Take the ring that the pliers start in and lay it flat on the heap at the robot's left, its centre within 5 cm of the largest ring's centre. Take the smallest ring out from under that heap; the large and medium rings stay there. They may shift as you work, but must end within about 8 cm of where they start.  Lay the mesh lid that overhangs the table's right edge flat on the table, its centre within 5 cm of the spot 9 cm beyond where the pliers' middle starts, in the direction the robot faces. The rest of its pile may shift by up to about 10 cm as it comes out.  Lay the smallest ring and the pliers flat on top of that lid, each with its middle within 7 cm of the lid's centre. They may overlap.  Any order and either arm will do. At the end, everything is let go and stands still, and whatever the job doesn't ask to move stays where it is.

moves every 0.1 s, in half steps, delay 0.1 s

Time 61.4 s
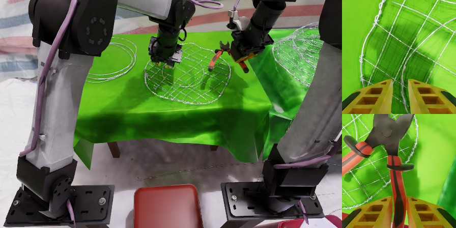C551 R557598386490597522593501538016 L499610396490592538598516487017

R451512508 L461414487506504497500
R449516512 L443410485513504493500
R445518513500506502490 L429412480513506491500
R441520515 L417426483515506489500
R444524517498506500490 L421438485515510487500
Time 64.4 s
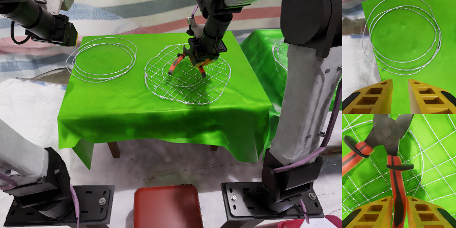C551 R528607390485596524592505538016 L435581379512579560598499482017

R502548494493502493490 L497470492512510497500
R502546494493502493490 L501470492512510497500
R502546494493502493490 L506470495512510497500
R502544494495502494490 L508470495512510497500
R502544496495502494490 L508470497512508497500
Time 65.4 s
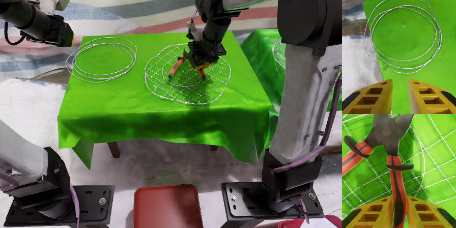C551 R529610390486597522593504538016 L434580378513579560598499481017

R500524496 L506470499512506497500
R500524496 L506470499512506497500
R500524496 L506472499512506497500
R500522496 L506472499512506497500
R500518496 L506472499512506497500
R500508498 L506472499512506497500
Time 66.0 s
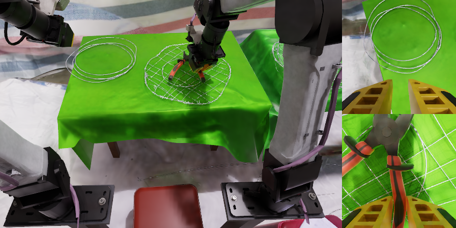C551 R529613390488597521593504537016 L434580378513579560598499480017

L506472499512506497500
L504476498510506499500
L502486500506506501500
hold
hold
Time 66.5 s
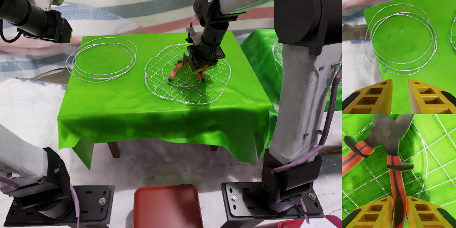C551 R529613390488597521593503537016 L435577378515576563598499478017

hold
hold
R500500500500500500521 L500502502500500500540
R500500500500500500521 L500502502500500500540
R500500500500500500517 L500502502500500500540
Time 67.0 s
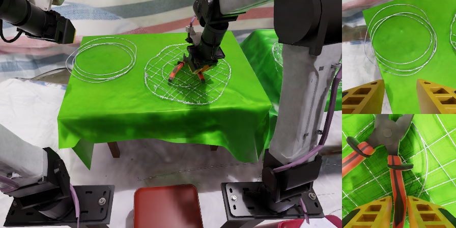C551 R528613390488597522593503537035 L435576378515576563597499477056

R502502496 L500502502500500500538
R502502494 L500502502500500500528
R502502494 L500502502500500500510
R502502494
R502502494
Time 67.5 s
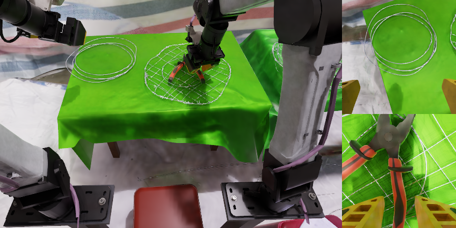C551 R528613390488597522593503537035 L435576378515576564597499477093

R502502494
R502488494
R502476494
R507446493
R508416497
R508414501
R529410490508500503500
R548416476510500503500
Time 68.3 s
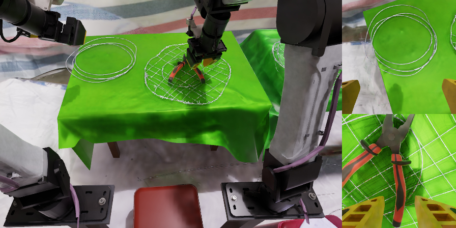C551 R529604389488597521593503537035 L435576378515576564597499477093

R557424471510500503500
R567434464510500503500
R567444462510496503500
R570452458508494503500
R572450460510494503500
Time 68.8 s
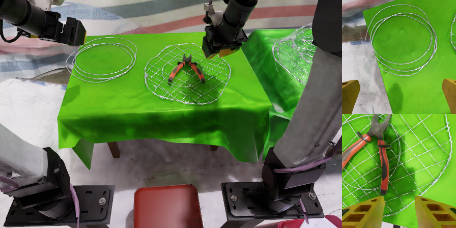C551 R542593384487595528594502534035 L435577378515576564597499477093

R570448460512494503500
R566448459514494503500
R560454461512492503500
R551460466510492503500
R541468471508492503500
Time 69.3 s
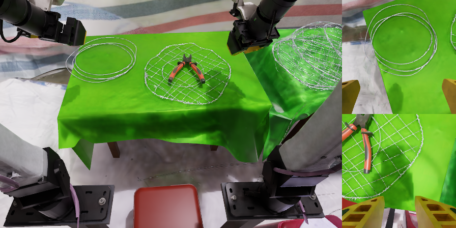C551 R556584378487592536594501533035 L435577378515576564597499477093

R530474474506492502500
R524478476506492502500
R518480479506492502500
R516482481504494502500
R513482485504494502500
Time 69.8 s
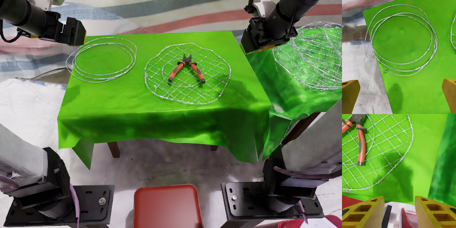C551 R561581375486591538594500535035 L435577378515576564597499477093

R513482485504494502500
R513480485504496502500
R513480485506496502500
R509482489506496502500
R505484490504496502500
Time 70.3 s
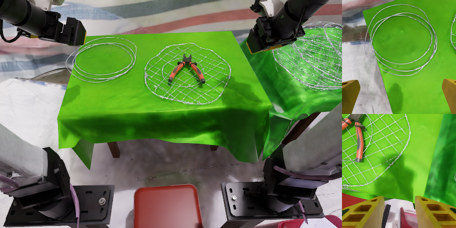C551 R564579373485591539594500535035 L435577378515576564597499477093

R501490492
R499490492
R499490494
R501490494
R501490494
R501490494
R501490494
R501490494
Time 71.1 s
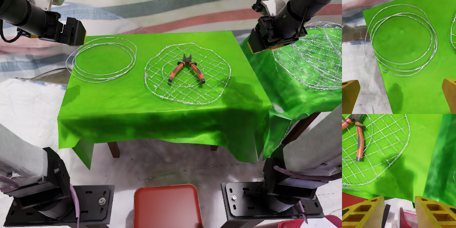C551 R564579373485591539593500536035 L435577378515576564597499477093

R500490496
R498492496
hold
hold
hold
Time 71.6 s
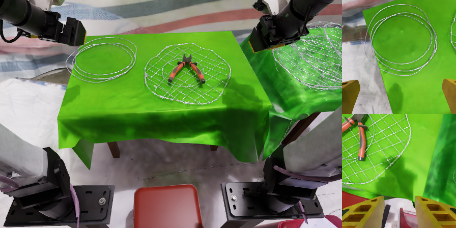C551 R564578372484591539593501537035 L435577378515576563597499477093

hold
hold
hold
hold
hold
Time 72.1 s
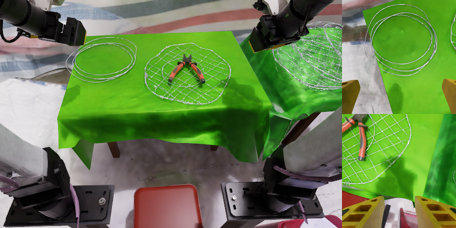C551 R564578372484590539593501537035 L435577378515576563597499477093

hold
hold
hold
hold
hold
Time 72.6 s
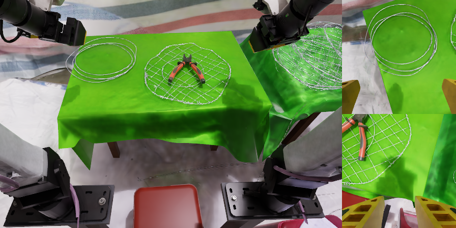C551 R564578372484590539593501537035 L435577378515576563597499477093

done
